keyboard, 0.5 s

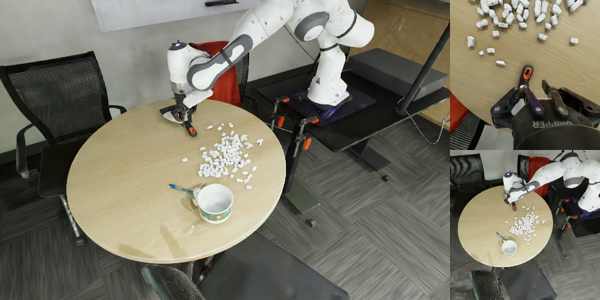R -171 696 906, 0 100 -1, -64 -1 -76, 39. Camera 776, 1 69 72, 100 -1 0

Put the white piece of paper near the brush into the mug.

> d3 s52 q20
